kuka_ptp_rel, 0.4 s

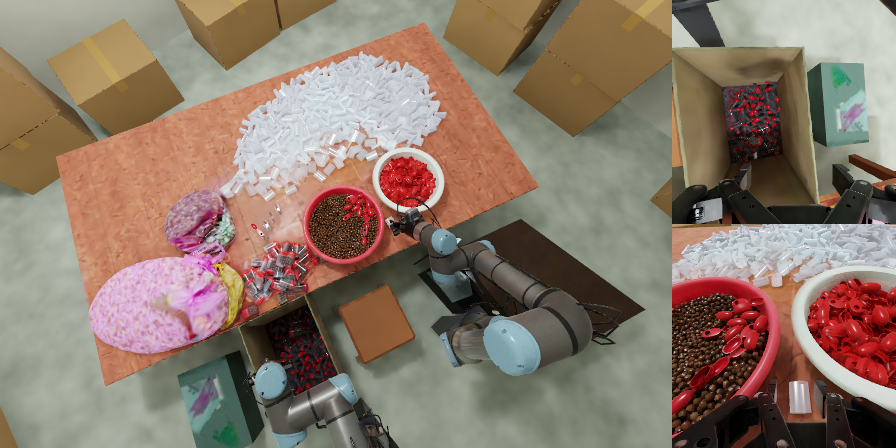R joints 67 -84 137 -179 -80 -187, 547 -348 125, 60 -8 -79, -21 -98 -5, 45. L joints 73 -101 117 -107 -78 6, 438 370 217, 8 19 -98, 37 91 21, 87. Camera 419 96 1349, 22 -19 -96, -66 -75 0

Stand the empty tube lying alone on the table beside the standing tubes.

R: PTP_REL {A1 0.28, A2 0.02, A3 -0.12, A4 0.11, A5 -0.43, A6 0.38}
R: GRIP(45.7)
L: GRIP(87.6)
